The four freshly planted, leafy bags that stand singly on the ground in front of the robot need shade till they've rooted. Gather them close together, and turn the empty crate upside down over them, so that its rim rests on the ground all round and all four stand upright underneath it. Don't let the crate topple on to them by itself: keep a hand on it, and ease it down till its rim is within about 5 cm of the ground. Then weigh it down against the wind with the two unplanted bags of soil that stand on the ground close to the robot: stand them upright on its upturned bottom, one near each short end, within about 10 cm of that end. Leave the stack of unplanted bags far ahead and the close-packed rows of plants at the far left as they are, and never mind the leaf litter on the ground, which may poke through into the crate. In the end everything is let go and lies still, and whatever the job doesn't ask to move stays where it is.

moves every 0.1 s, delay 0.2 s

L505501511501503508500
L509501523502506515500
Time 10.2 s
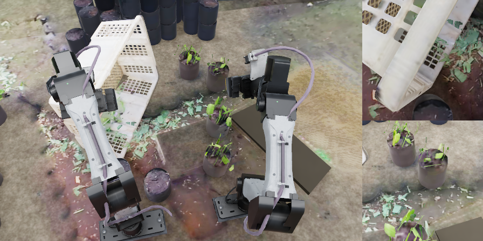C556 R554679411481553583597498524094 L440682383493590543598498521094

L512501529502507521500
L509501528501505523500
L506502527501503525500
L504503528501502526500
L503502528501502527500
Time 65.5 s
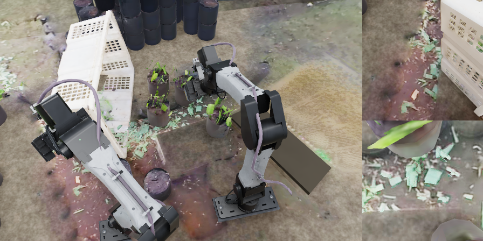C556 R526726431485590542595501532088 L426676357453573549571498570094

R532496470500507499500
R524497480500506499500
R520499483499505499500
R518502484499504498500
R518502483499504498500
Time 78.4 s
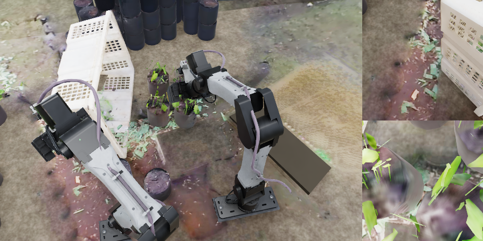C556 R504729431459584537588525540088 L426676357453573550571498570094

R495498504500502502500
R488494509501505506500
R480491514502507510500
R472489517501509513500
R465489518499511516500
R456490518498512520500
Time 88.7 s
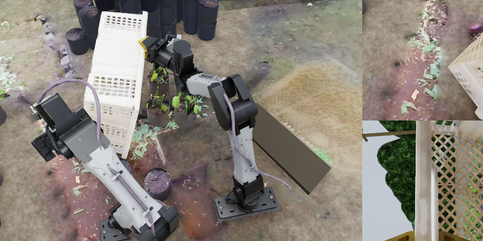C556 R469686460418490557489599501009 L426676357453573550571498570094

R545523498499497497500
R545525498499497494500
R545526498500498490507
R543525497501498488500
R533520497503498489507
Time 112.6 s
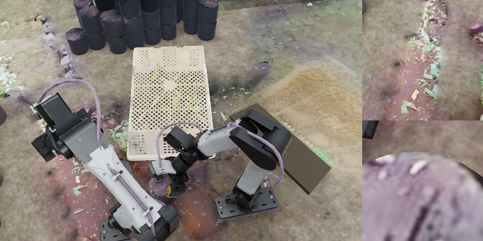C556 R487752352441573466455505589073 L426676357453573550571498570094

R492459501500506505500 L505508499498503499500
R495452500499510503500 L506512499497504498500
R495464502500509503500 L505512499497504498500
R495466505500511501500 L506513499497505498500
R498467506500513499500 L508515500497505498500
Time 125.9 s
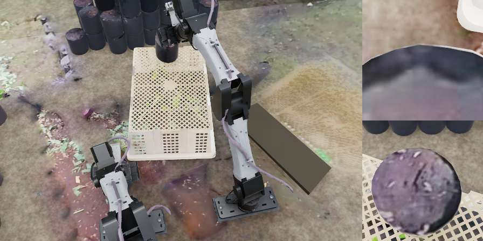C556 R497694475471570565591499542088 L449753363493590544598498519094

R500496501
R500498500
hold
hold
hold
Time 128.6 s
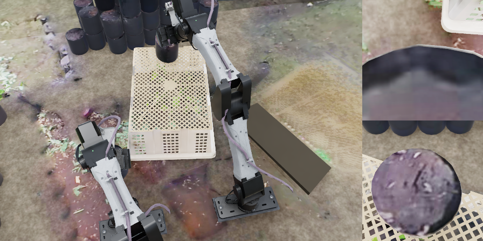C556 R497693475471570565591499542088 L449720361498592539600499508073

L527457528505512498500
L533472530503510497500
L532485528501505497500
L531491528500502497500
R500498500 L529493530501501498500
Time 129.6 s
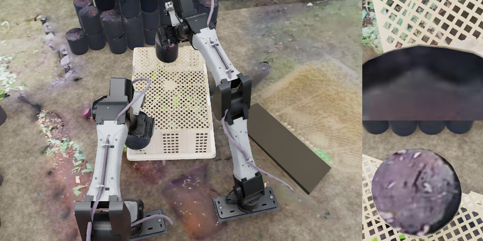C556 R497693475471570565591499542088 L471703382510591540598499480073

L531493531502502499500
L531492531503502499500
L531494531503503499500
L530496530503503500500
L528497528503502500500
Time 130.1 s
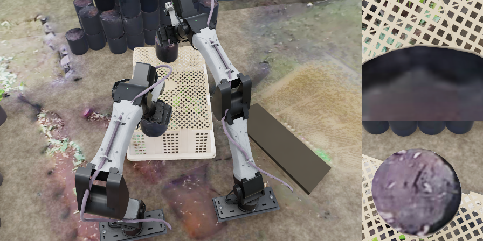C556 R497693475470570565591499542088 L484703394514591539596497472073

L521497521502501500500
L513502515
L508506511503499499500
L506509509503499500500
L505514504
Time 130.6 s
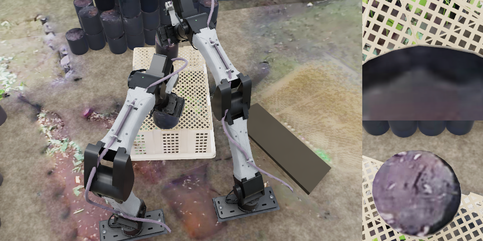C556 R497693475470570565591499542088 L492704402516591539595498468073

L504519500498500501500
L503521498497500501500
L503520499
L504518499
L504518499
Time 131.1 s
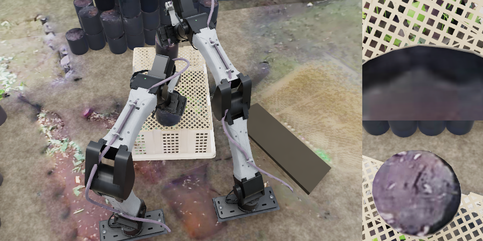C556 R497693475470570565591499542088 L493707404516590541595498468073

L503516498
L502514498
L502511497
L502510497
L502510497
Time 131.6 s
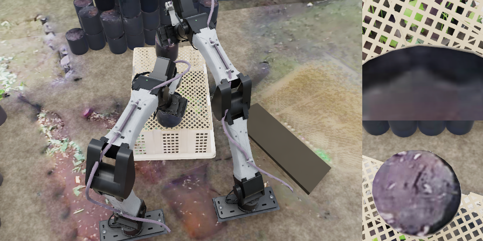C556 R497693475470570565591499542088 L494709405516590541594498467073

L501510497
L500508497
L499504499
hold
hold
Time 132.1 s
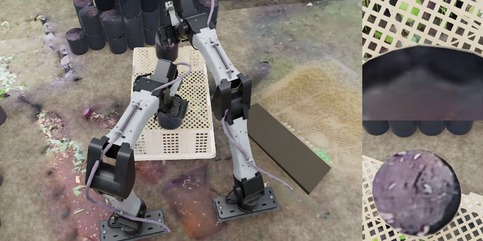C556 R497693475470570565591499542088 L494711404516590540595498467073

L500501500500500501522
L500501500500501500522
L499502498499501501512
L499503496
L499503497
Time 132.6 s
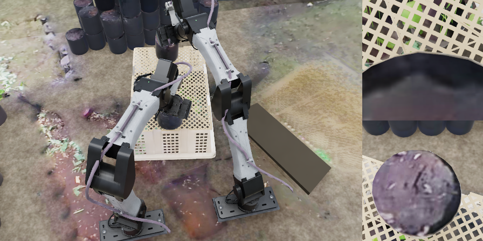C556 R497693475470570565591499542088 L494711405516589542595498468093

L499503497
L498486494
L497470491
L498452494
L499444497505500498500
L498445496504500498500
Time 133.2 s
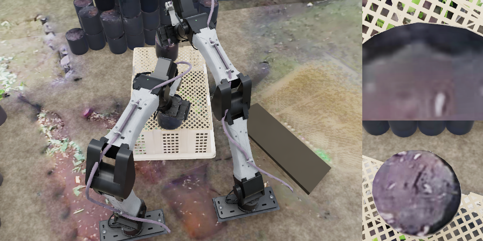C556 R497693475470570565591499542088 L493705401515592537595498468093

L498448495504500499500
L499466499503500499500
L501485504
L501500504
L501502504
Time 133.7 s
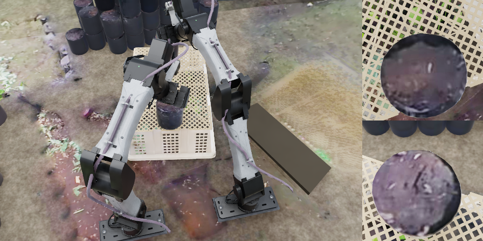C556 R497693475470570565591499542088 L492686398516590541595498468093

L501502504
L501502504
L501502504
L500502502
hold
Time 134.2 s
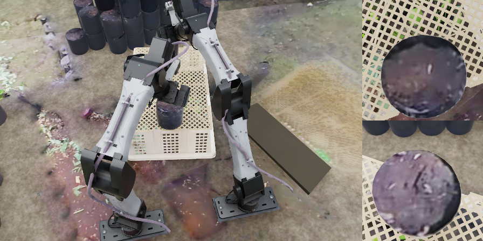C556 R497693475470570565591499542088 L493687399516590540595498468093

hold
hold
hold
hold
hold
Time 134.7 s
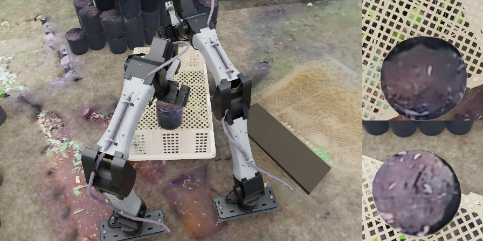C556 R497693475470570565591499542088 L493687399516590540595498468094

hold
hold
hold
hold
hold
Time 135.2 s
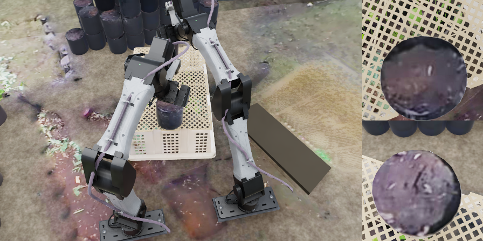C556 R497693475470570565591499542088 L493687399516590540595498468094

hold
hold
hold
hold
hold
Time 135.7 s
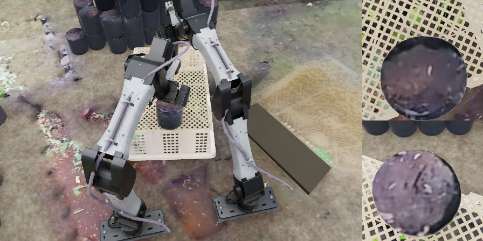C556 R497693475470570565591499542088 L493687399516590540595498468094

done
